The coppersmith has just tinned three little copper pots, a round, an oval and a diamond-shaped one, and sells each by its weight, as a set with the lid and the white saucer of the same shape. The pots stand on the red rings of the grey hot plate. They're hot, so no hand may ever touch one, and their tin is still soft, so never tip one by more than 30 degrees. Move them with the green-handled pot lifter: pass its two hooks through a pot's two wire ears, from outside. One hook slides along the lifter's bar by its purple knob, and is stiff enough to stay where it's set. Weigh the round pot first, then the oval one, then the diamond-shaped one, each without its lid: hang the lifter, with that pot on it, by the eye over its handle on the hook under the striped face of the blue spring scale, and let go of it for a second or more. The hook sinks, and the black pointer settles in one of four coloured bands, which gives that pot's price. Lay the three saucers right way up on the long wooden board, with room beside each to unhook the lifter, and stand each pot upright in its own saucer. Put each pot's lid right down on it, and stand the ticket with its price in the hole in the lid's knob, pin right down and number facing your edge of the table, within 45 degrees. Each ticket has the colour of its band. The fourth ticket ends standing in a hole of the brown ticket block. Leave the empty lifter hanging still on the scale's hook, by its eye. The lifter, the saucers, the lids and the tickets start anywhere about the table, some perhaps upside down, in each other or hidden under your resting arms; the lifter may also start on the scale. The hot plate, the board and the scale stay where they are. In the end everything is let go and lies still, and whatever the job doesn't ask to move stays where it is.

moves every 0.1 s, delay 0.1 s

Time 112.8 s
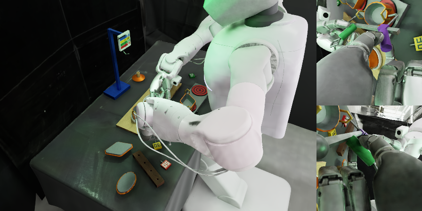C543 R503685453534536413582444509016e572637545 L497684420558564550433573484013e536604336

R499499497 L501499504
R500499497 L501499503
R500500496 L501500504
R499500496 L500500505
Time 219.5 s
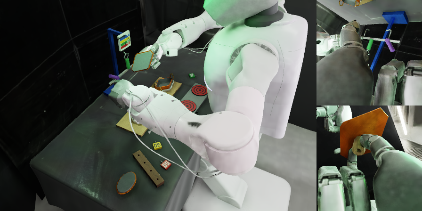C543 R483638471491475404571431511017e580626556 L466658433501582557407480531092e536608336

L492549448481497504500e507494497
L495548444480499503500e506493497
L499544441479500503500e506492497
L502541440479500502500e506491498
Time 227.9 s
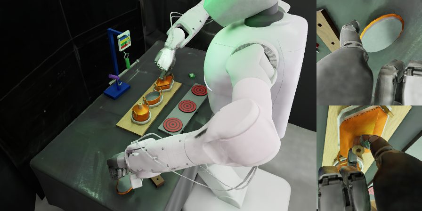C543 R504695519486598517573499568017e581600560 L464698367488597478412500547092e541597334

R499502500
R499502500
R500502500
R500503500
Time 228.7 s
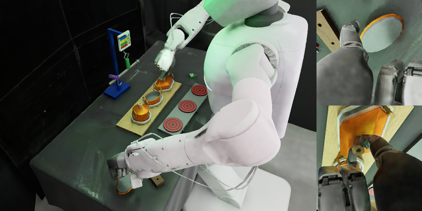C543 R504696519486597517573499568017e581600560 L464698367488597478412500547092e541597334

hold
R500501501500500500520
R500501501500500500520
R500500500500500500514
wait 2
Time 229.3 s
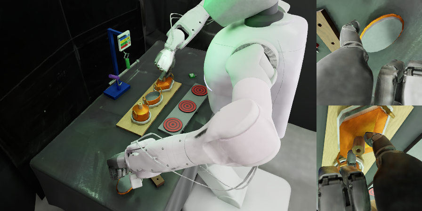C543 R504697519486597517573499568030e581600560 L464698367488597478412500547092e541597334

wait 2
R501494499 L500503500
R501488499 L500506499501500501500
R500488500 L499506499
R501488499499500500500 L499504499
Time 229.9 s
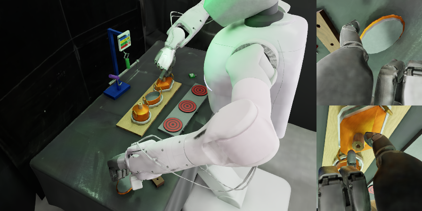C543 R504693519486597517573499568030e582599561 L464700367488597478412499547092e540598334

R501487497498500501500 L500504500
R500487497 L500504499
R501487498499500501500 L500504499500501500500
R501486498498499501500 L499504500
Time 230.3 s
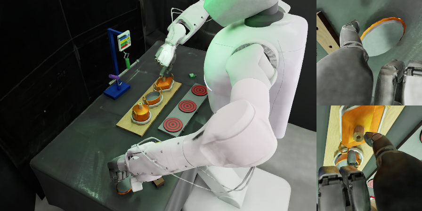C543 R505688518484598515573501568030e584597561 L464702367488597478412499547092e540599334

R500486498 L500504500
R500486497498500501500 L500503500
R501487497497500502500 L500503500
R501487496497500502500 L500503500
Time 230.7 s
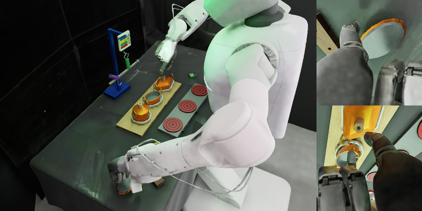C543 R505682517483598512572504569031e587595562 L464703367488597479412499547092e539599335

R500486496 L500503499
R500486497498499501500 L500503499
R501487497497499501500 L500503500
R501487496497499501500 L499503500
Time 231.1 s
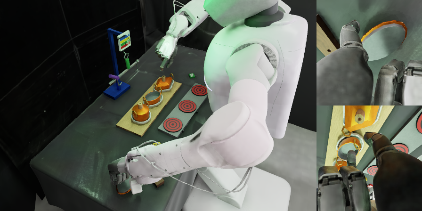C543 R505676515481598509572508569031e589593563 L464704366488597479412499548092e538600335

R500490497 L499502500
R500490496498500502500 L500502500
R501488494496500503500
R501488494495499503500
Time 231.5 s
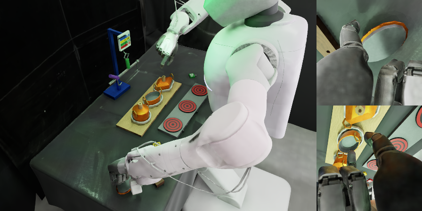C543 R506672513478598505571512569031e592592564 L464705366488597479412499548092e538600335

R501488494496499502500e505494500 L500501499
R501487494496499502500e504493500 L500502499
R500487493496499503500
R501488494496499503500 L500501500
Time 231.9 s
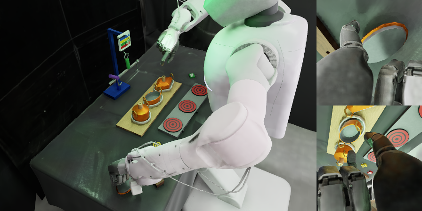C543 R506666511475597498569519569031e594590564 L464706366488597479412499547092e537600335

R501488494495499503500
R501488493495499502500
R501488493496499502500
R501488493496499503500
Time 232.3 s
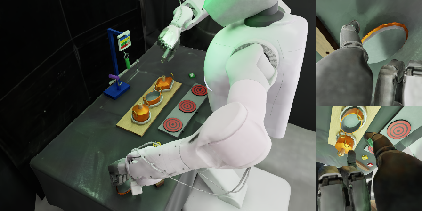C543 R506661508471595492567527569031e597590565 L464706366488597479412499547092e537601335

R501488493495499503500
R501488494495499503500
R501488494496499502500
R501488494496499502500
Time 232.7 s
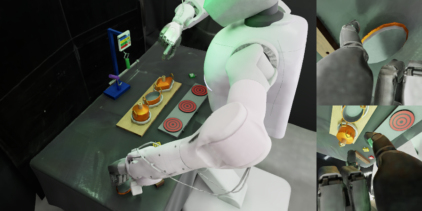C543 R507656505467593485565534568031e599591566 L464706366488597479412499547092e537601335

R501488493495499503500
R501488493495499503500
R501488493495499503500e503495500
R501488493495499502500e503494499
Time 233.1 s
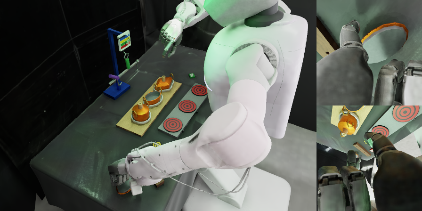C543 R507651502464591478562541566031e601591566 L464706366488597479412499547092e537601335

R500487493496500502500
R501488494496499503500
R501488494496499503500
R501488493495499502500
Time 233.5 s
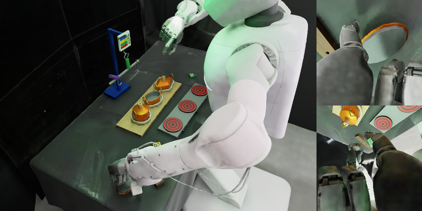C543 R508646499461588472560548564031e602590566 L464706366488597479412499547092e537601335

R501488493495499503500
R501488493496499503500
R501488494496499503500
R501488494495499503500
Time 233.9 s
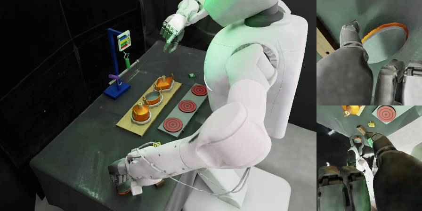C543 R508640496458584466557554562031e603590566 L464706366488597479412499547092e537601335

R501488494495500502500
R501488493496499502500
R500488493496499503500
R501488493495499503500
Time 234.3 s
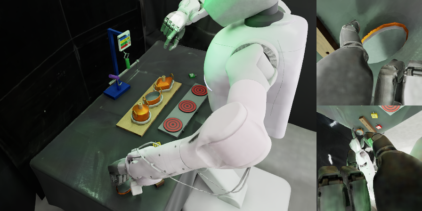C543 R508635493455580460554560559031e604590566 L464706366488597479412499547092e537601335

R501488494495499502500
R501488494495499502500
R501488493495499503500
R501489493496499503500
